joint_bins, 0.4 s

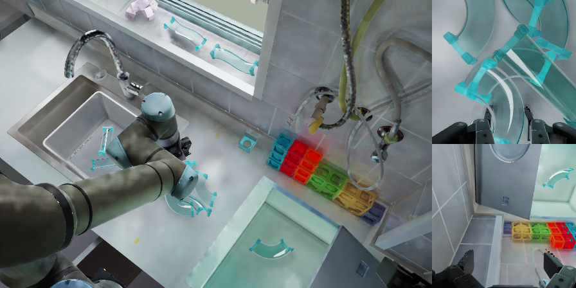R joints 44 -126 109 -96 -71 -42, 377 -285 628, 48 -3 -87, 1 100 -3, 88. L joints 86 -79 127 -139 -90 -67, 450 314 225, 0 0 -100, -90 44 0, 39. Camera 166 -47 1156, 39 27 -88, 56 -83 0

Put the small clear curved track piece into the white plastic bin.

128 128 128 128 128 128 255 128 110 119 155 128 128 0
